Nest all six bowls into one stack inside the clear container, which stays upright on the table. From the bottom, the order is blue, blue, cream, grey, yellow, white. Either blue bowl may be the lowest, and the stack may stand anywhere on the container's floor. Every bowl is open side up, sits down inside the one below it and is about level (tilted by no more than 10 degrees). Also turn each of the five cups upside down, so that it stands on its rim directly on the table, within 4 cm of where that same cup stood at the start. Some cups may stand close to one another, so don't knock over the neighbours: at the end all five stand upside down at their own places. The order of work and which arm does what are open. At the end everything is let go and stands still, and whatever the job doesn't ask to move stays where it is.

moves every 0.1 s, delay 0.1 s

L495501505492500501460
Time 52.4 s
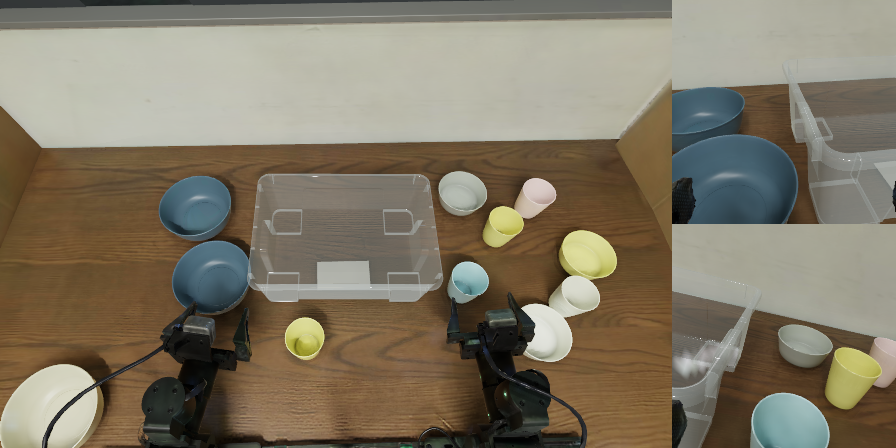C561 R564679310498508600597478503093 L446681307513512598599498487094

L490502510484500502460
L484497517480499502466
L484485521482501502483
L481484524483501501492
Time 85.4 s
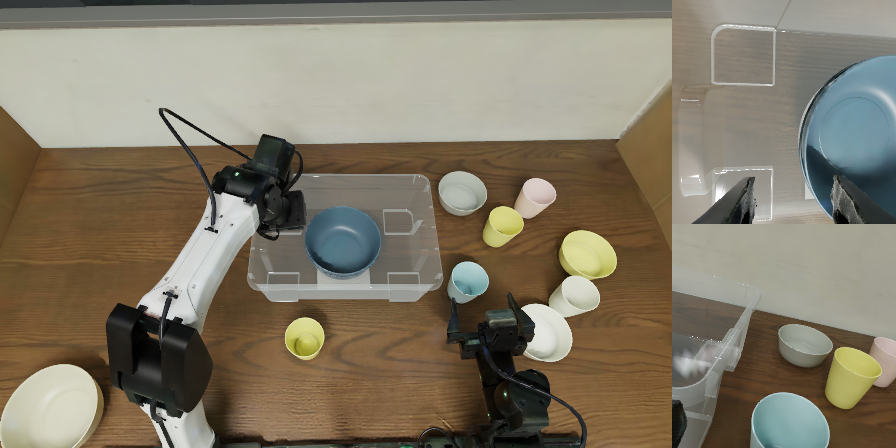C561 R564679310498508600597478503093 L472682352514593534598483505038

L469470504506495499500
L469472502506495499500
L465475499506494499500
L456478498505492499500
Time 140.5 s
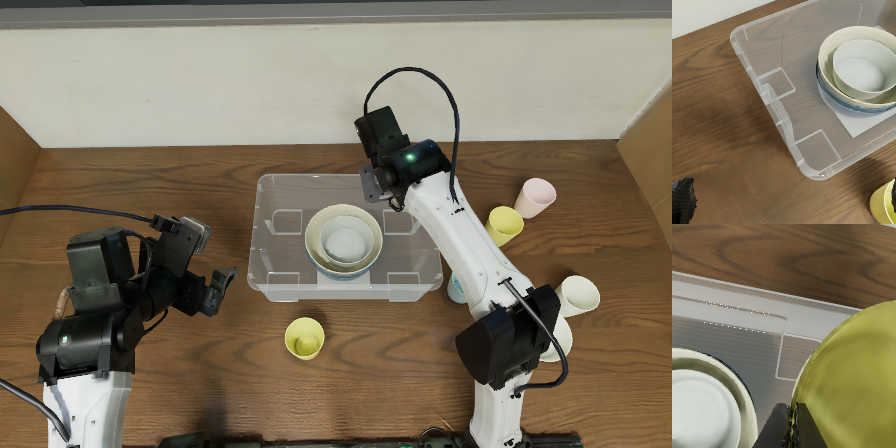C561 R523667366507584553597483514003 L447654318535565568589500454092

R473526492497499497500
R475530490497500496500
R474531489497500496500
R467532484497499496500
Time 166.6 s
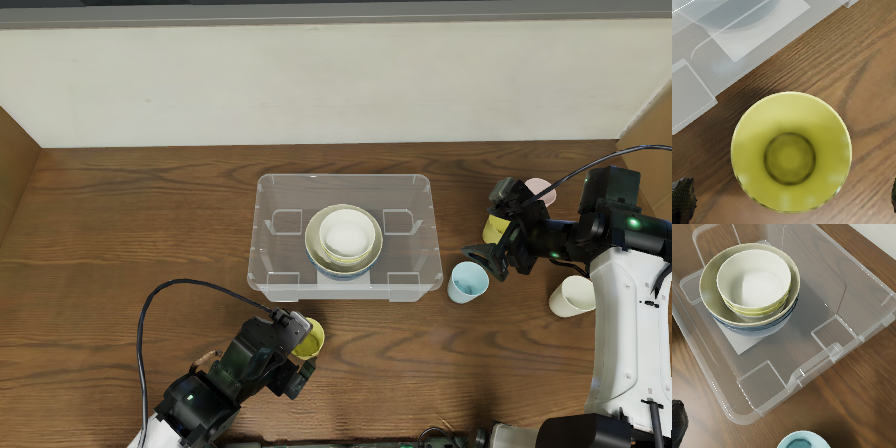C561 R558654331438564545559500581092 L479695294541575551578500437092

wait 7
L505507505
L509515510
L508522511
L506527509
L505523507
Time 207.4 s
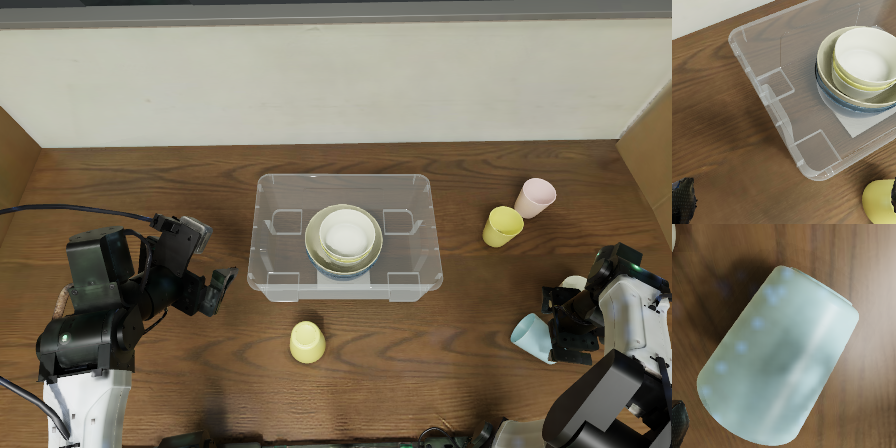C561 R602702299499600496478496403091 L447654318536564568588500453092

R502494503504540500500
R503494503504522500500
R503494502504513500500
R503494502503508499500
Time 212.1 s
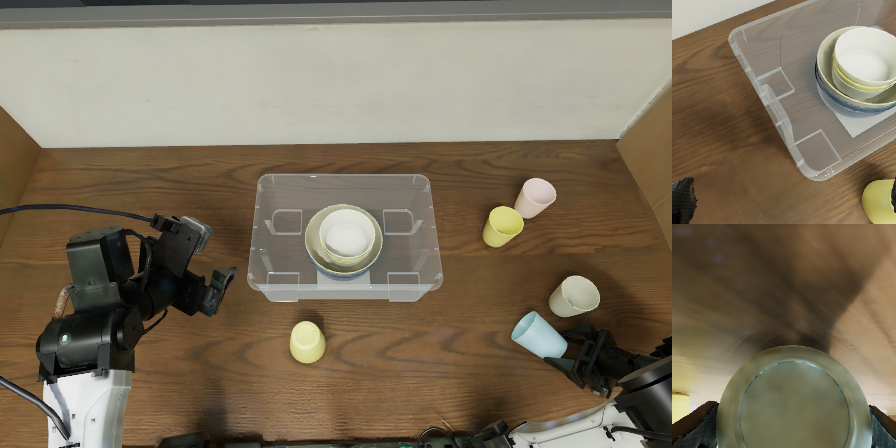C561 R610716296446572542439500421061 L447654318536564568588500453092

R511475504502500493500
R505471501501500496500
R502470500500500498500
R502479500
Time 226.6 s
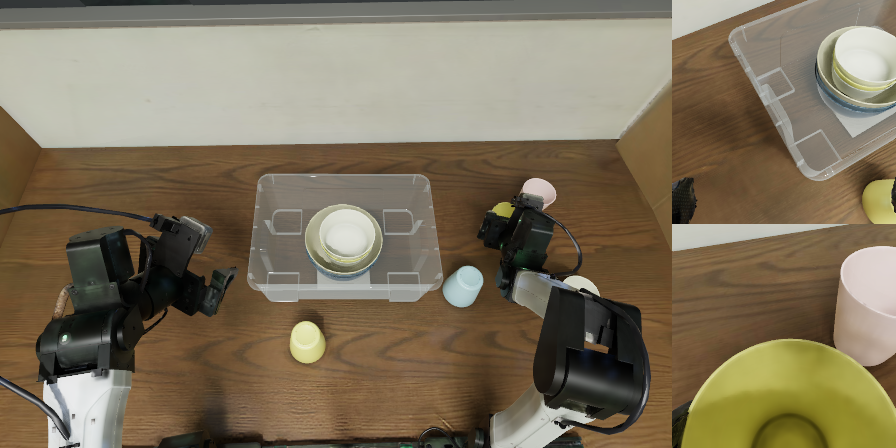C561 R596699366522550584597500474076 L447654318536564568588500453092

R500442499503500499500
R499451498502500499500
R500457499502500499500
R500467500
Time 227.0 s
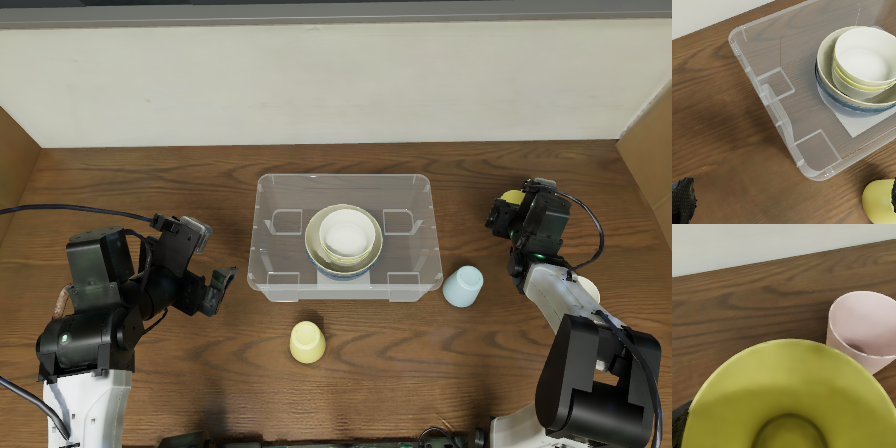C561 R595688365522553582597500474076 L447654318536564568588500453092

R500474501504500499500
R501478501504500499500
R500479501504500499500
R500478502504500499500
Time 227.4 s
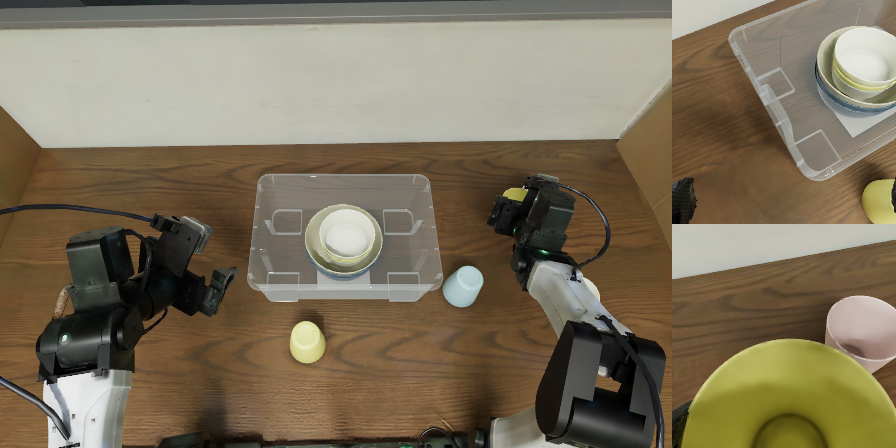C561 R595686365522554581597500474076 L447654318536564568588500453092

R500478501505500499500
R501480501504500499500
R500488501
R500496501
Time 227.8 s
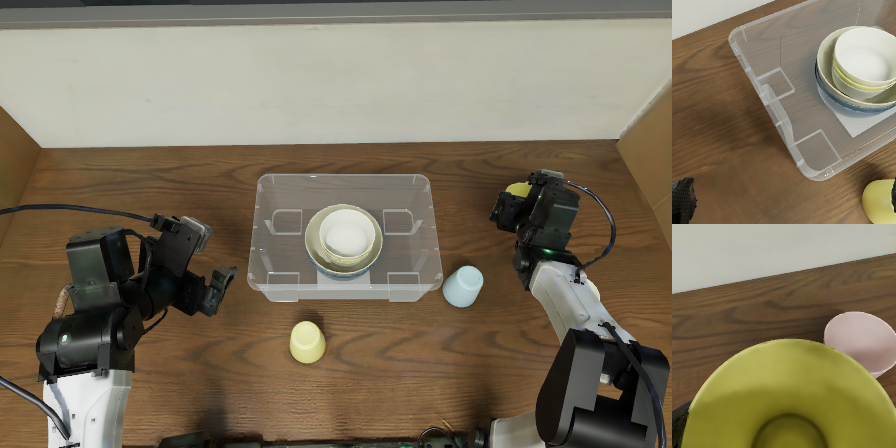C561 R596681365522551583597500474076 L447654318536564568588500453092

hold
R500502499
R500502499
hold
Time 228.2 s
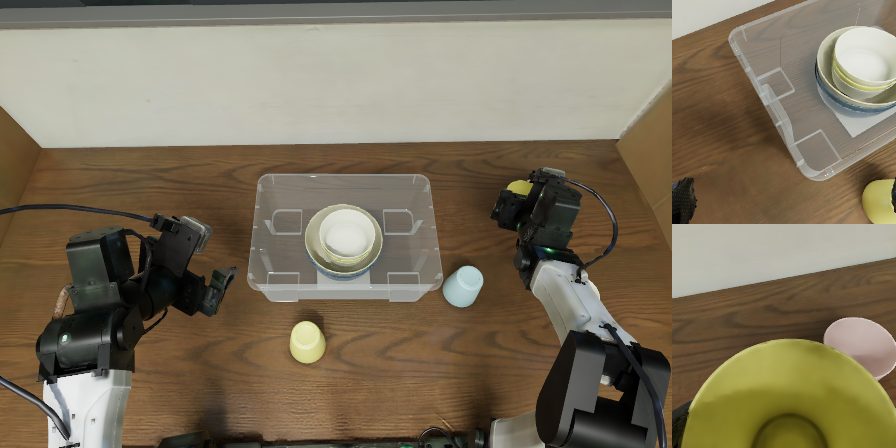C561 R596680365522550583597500474076 L447654318536564568588500453092

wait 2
R501499488496496495500
R501497477491491491500
R501499470487486488500
R498504469485483486500
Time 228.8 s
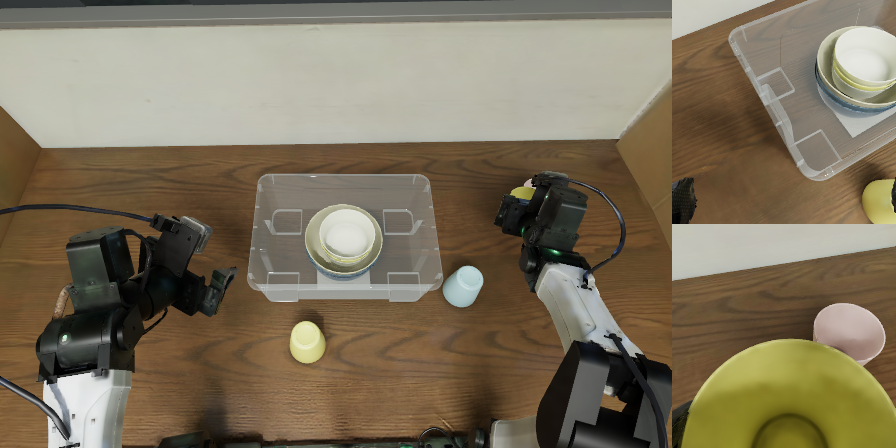C561 R597680360522555580597495476076 L447654318536564568588500453092

R495511471483480486500
R494513471483479486500
R495512472483479487500
R495509472483479487500
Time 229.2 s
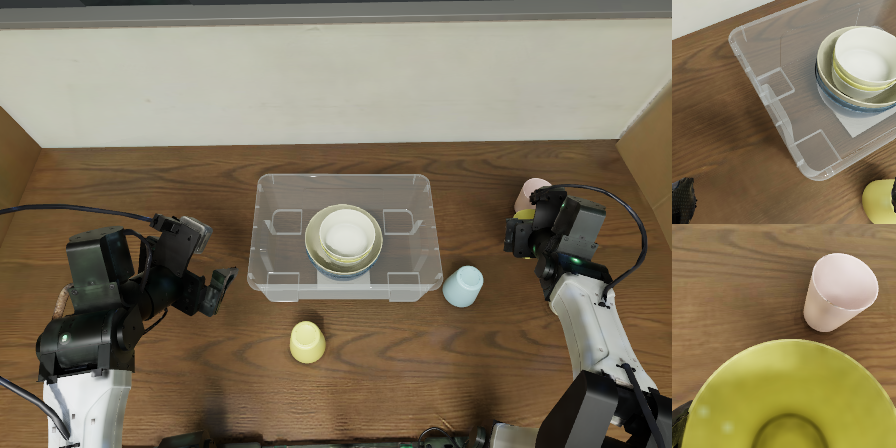C561 R597683349518569570598481494076 L447654318536564568588500453092

R495507473484478487500
R496503475485478486500
R496502476485478487500
R496503475485478487500
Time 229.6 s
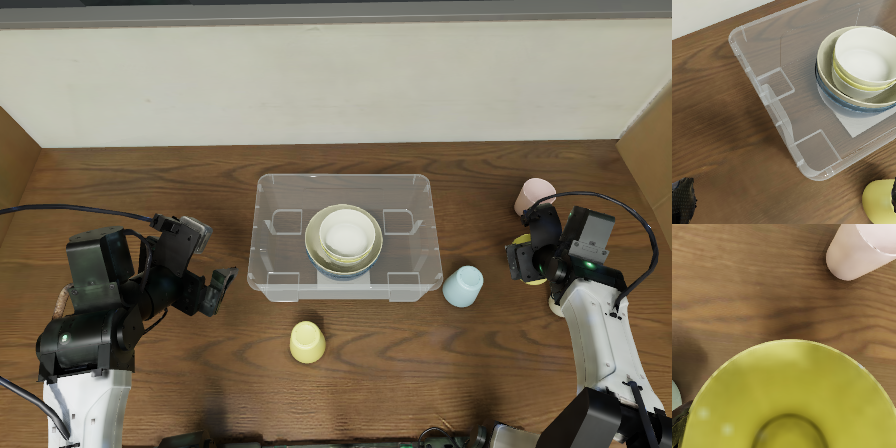C561 R596687337513581557595473516076 L447654318536564568588500453092

R497504474485479487500
R498504473484480486500
R498504474484480486500
R497504474483479486500
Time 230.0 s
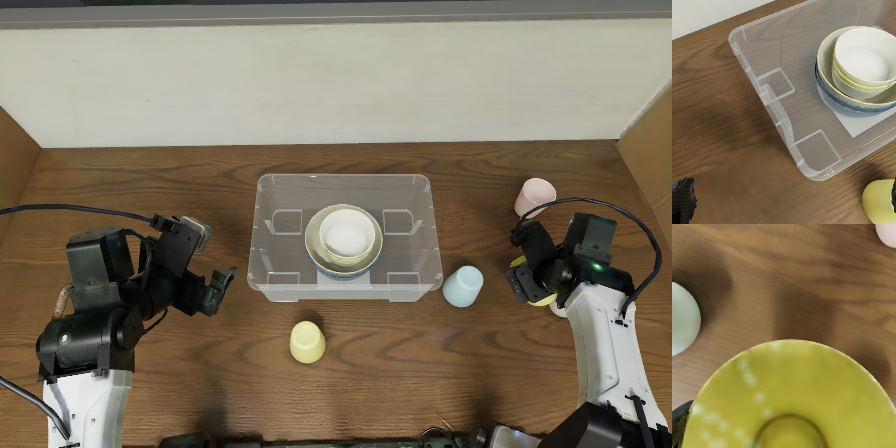C561 R594688327512589543587470539076 L447654318536564568588500453092

R496505473483479487500
R496506474482479487500
R495509475482479488500
R494513475482479488500
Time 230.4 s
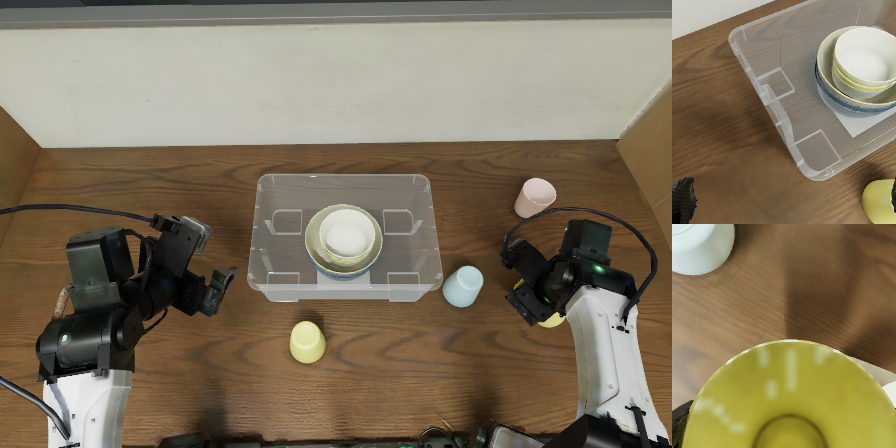C561 R594690316515595528575471559076 L447654318536564568588500453092

R495518475481479488500
R493525472479479489500
R493534468476480490500
R493537467476480490500
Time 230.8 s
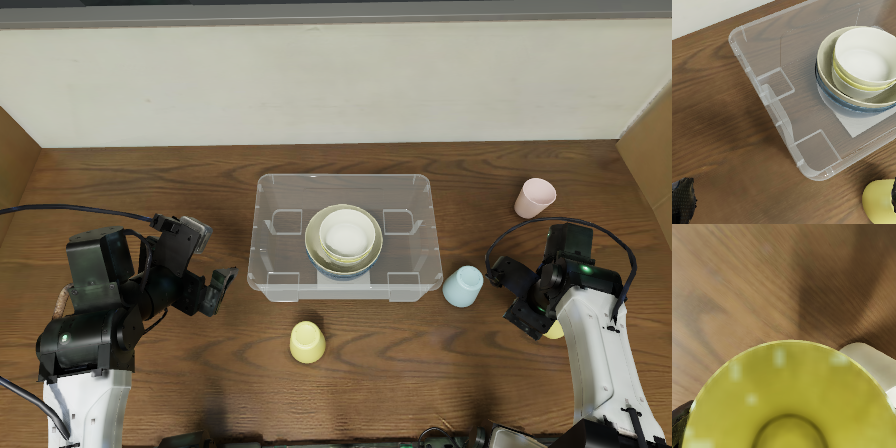C561 R592693310522596516560473576076 L447654318536564568588500453092

R493537467475480491500
R493538467474480491500
R495529475480485493500
R496529477482487494500
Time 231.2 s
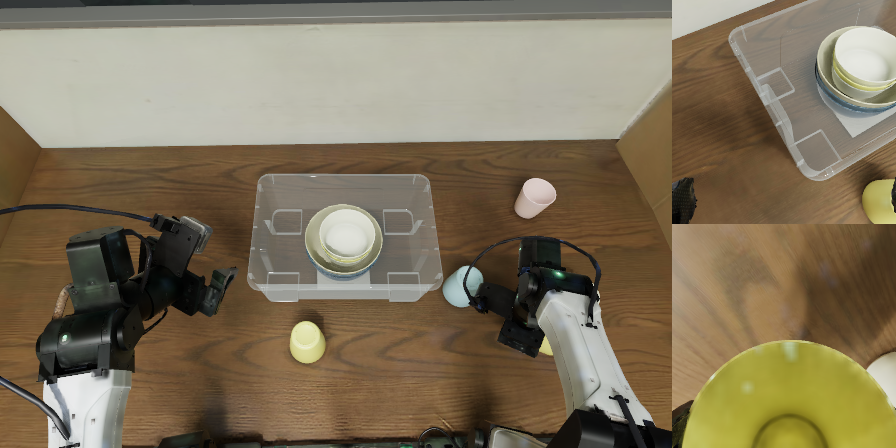C561 R590701303530595502544484589076 L447654318536564568588500453092

R497528480484488495500
R495531479483488496500
R496524483486491497500
R497522486489493498500
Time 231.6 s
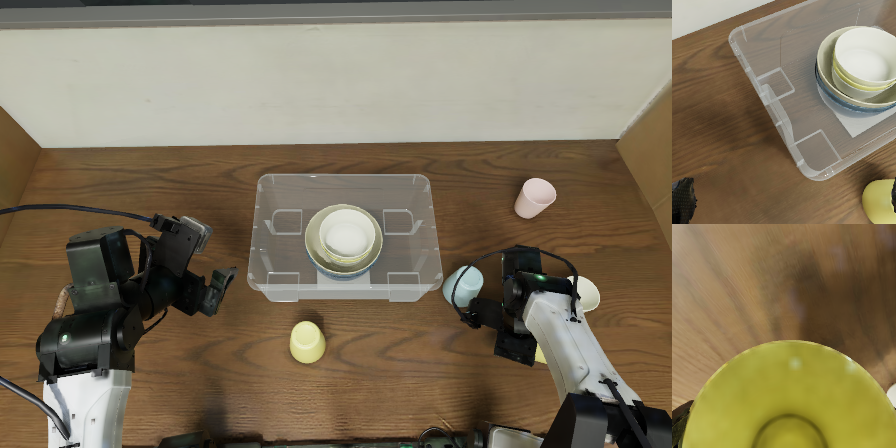C561 R590707299534594495535492593076 L447654318536564568588500453092

R498521489492495498500
R497523488491495499500
R497522487491495499500
R497520488492495499500
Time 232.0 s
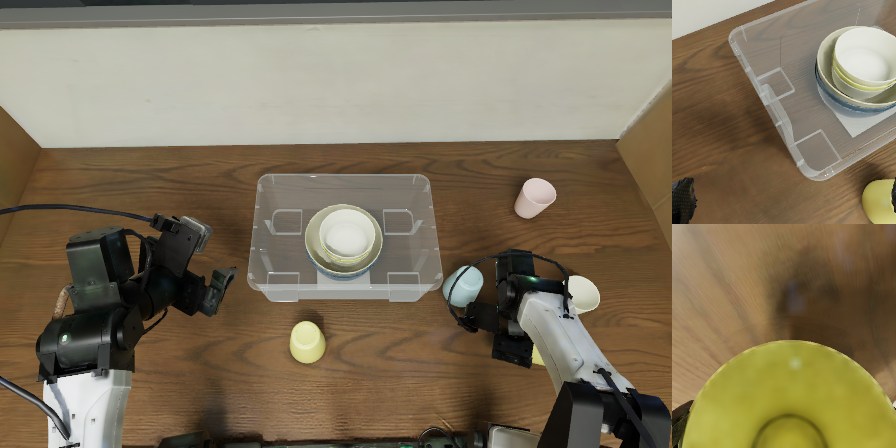C561 R590710298536593494533493594076 L447654318536564568588500453092

R497520488492495500500
R496520488492495500500
R496519488492496500500
R496516487492496500500
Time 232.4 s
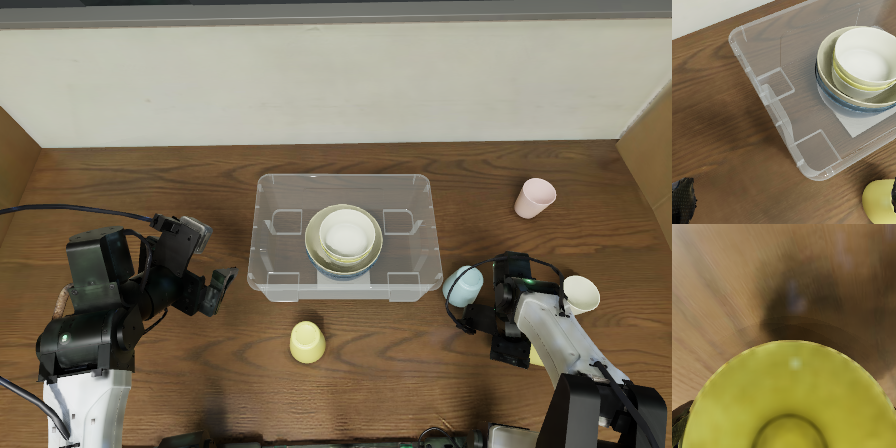C561 R590713298537593494532494594076 L447654318536564568588500453092

R497514488492496500500
R497513488493496500500
R497513488493496500500
R497512488493496500500
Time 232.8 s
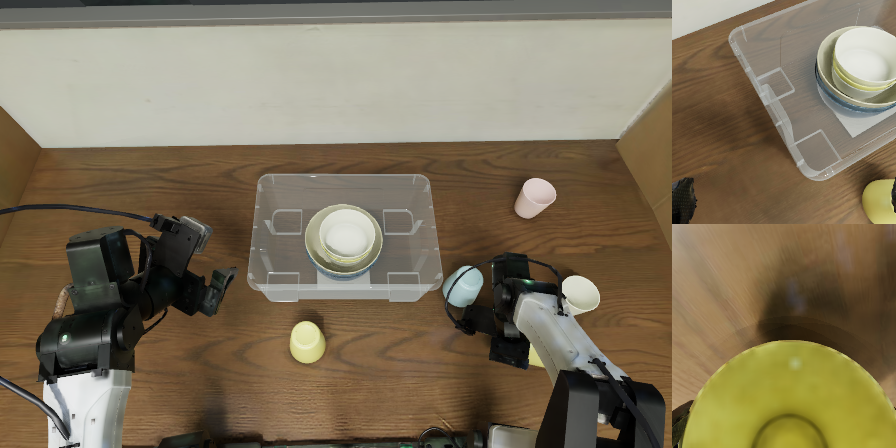C561 R590713298537593493532494594076 L447654318536564568588500453092

R497512488493496500500
R497509491494497500500
R498505495496498500500
R499502498
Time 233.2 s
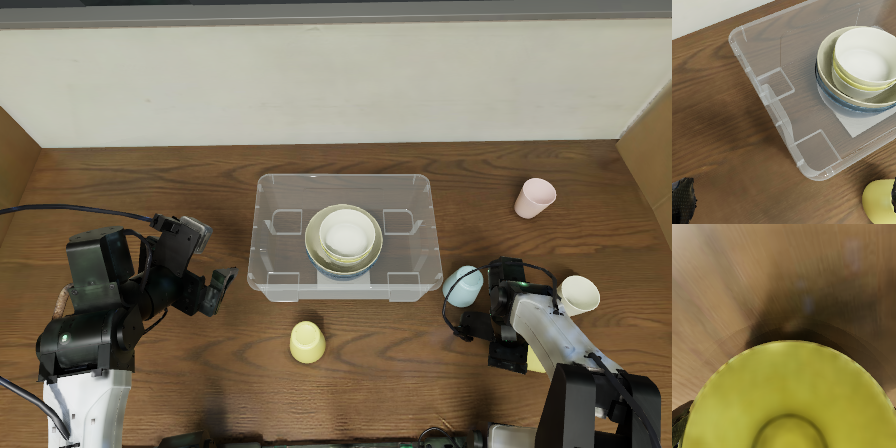C561 R589716296537592490530499595076 L447654318536564568588500453092

hold
hold
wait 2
R500500500500500500515
R500500500500500500515
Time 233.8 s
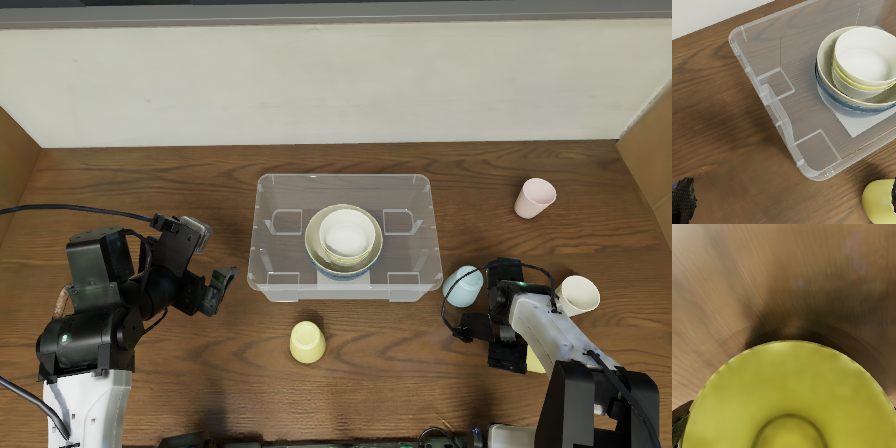C561 R589716295537592489529500596079 L447654318536564568588500453092

R500500500500500500509
hold
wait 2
R505484506505500503500
R510468513510501506500
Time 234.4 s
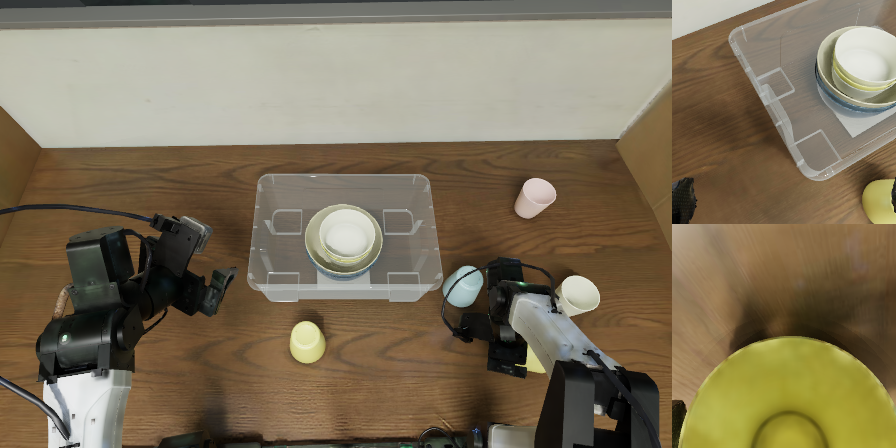C561 R589716295537592489529500596091 L447654318536564568588500453092

R511458511511500511500
R510455510511500514500
R506465502508498518500
R504473501508497521500
